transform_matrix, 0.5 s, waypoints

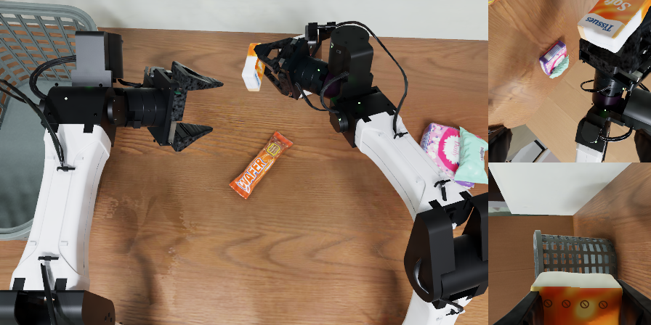R 522 27 251, 51 82 -26, -3 -28 -96, 44. L 387 111 301, 29 -83 -48, 62 -22 75, 79. Camera 69 56 888, 36 0 -93, 2 -100 1
right matrix: 0.857 -0.033 0.515 0.522 -0.502 -0.281 0.818 0.027 0.117 -0.959 -0.258 0.251; gripper: 0.044
left matrix: 0.731 0.620 0.286 0.387 0.512 -0.220 -0.830 0.111 -0.452 0.753 -0.478 0.301; gripper: 0.079

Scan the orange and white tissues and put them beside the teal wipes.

right matrix: 0.615 0.229 0.754 0.615 -0.338 -0.788 0.515 -0.022 0.712 -0.572 -0.407 0.227; gripper: 0.037
left matrix: 0.785 0.539 0.307 0.385 0.486 -0.228 -0.844 0.112 -0.384 0.811 -0.441 0.324
